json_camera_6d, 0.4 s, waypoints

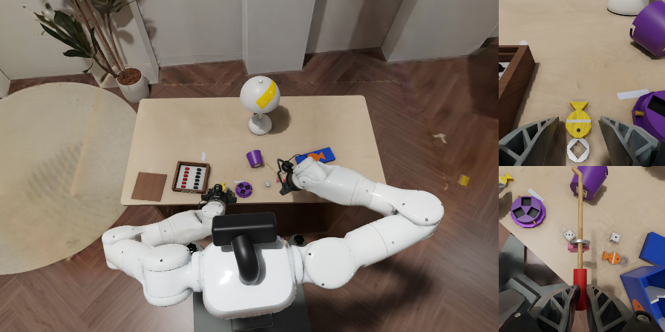R 154 68 1205, -17 16 97, 73 -64 23, 12. L -122 104 1344, 7 -39 92, 100 9 -4, 39. Camera 1251, 0 -47 -88
{"right": {"position": [0.154, 0.068, 1.205], "rotation": [-0.657, -0.754, 0.007, 0.735, -0.638, 0.230], "gripper": 0.012}, "left": {"position": [-0.122, 0.104, 1.344], "rotation": [0.064, -0.918, -0.392, 0.995, 0.087, -0.041], "gripper": 0.039}}

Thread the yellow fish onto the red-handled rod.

{"right": {"position": [0.154, 0.068, 1.205], "rotation": [-0.658, -0.753, 0.008, 0.734, -0.639, 0.229], "gripper": 0.000}, "left": {"position": [-0.121, 0.105, 1.354], "rotation": [0.064, -0.918, -0.390, 0.995, 0.087, -0.041], "gripper": 0.040}}
